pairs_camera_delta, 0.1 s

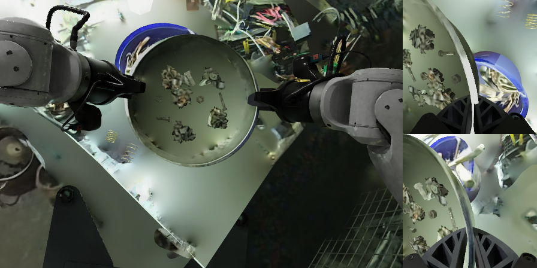R 99 -58 755, -61 -9 78, 78 6 62, 5. L -126 -83 727, 40 1 92, -91 -13 40, 4. Camera 852, 13 -32 -94

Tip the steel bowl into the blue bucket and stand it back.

R: position x=-12 y=-27 z=-1 rotation rx=+3.5 ry=-1.1 rz=-1.4 grip=-5 | L: position x=-12 y=-18 z=-3 rotation rx=+3.6 ry=-0.5 rz=-1.7 grip=-4
